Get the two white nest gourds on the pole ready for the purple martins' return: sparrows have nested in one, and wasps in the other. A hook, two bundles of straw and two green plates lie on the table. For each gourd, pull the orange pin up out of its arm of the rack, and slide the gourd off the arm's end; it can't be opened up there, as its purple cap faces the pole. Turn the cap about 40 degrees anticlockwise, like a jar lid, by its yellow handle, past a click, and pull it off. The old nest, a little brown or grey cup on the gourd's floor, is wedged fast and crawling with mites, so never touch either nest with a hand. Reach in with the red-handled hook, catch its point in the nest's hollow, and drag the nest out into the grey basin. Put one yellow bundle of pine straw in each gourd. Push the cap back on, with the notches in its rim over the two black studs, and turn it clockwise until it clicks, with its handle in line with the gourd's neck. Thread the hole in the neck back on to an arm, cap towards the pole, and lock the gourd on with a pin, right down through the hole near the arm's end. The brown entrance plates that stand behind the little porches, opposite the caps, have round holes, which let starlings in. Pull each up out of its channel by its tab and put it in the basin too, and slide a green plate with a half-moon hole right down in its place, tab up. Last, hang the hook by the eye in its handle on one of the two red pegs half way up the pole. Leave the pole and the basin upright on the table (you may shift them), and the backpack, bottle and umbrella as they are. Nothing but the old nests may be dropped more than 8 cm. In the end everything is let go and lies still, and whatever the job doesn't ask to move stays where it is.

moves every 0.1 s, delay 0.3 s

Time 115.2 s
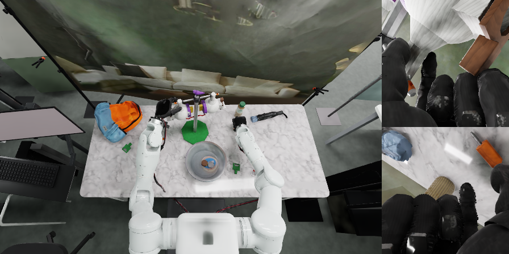C564 R583815403500600500483500402030e596740292 L485724392595518524476496597021e440757272

L492499498
L484496496
L471495494500500502500
L464495492499500503500
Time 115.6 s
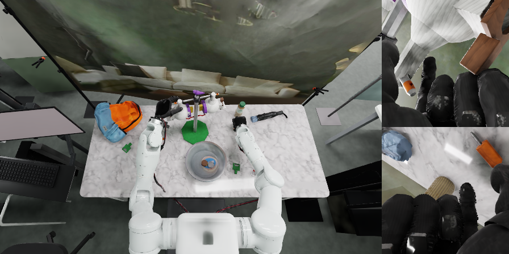C564 R583815403500600500483500402030e596740292 L485723392595518524476496597039e439757272

L456509494497499510496
L453523495497499517500
L452538496495499522494
L454547496493500525495
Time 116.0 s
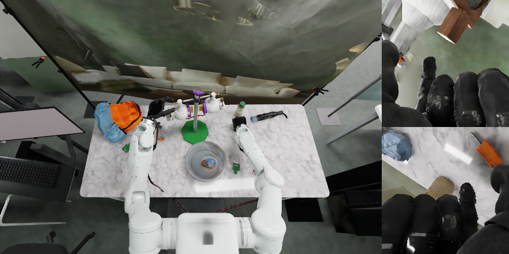C564 R583815403500600500483500402030e596740292 L472722389594524523477496597039e431755269

L464557496493500527500
L474565496493500528500
L485571494492501527500
L490572494492500527500
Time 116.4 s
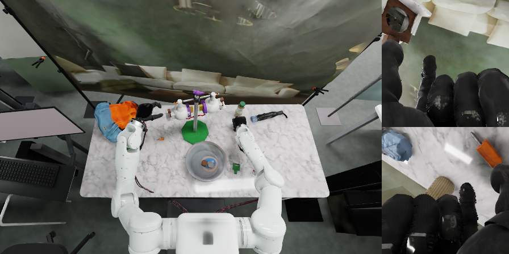C564 R583815403500600500483500402030e596740292 L456736387582553521478495597033e421750266

L496572494492501527500
L500572493493501526500
L501571494493501525500
L502570494493501525500
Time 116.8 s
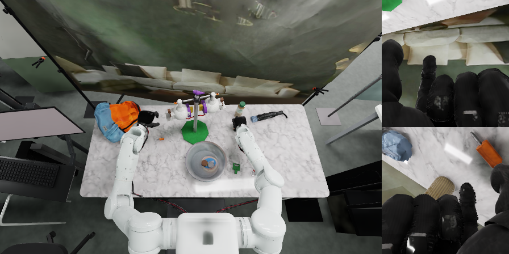C564 R583815403500600500483500402030e596740292 L449764386554583514480496598033e417748264

L503566495494501523500
L504562495494501520500
L504551496495500514500
L503542497497500509500
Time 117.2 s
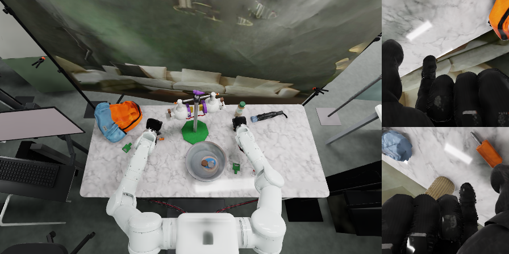C564 R583815403500600500483500402030e596740292 L448792384519598506481498598033e420749265

L501528499499500505500
L500520499
L500509500
L499504500
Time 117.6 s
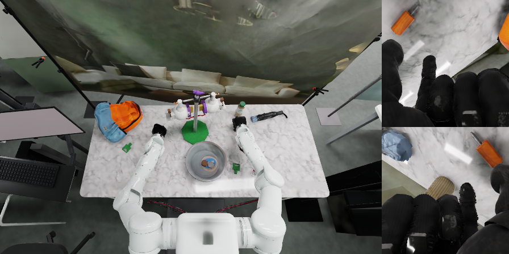C564 R583815403500600500483500402030e596740292 L449811383500600501482499598033e425752269

hold
hold
hold
hold
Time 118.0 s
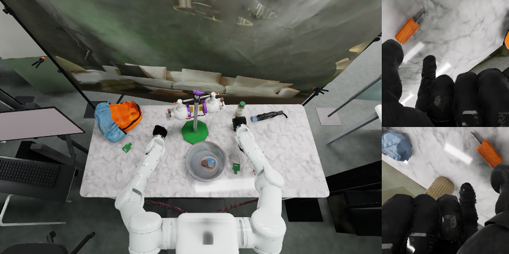C564 R583815403500600500483500402030e595740292 L449815383500600500482500598033e427752269

R499506499500503500500 L500506499500502500500
R498512498500507500500 L500512499500503500500
R498519497499507500500 L500520498
R499523497499505500500 L500523498499501500500
R502519498 L500519498
R503513499 L499513499
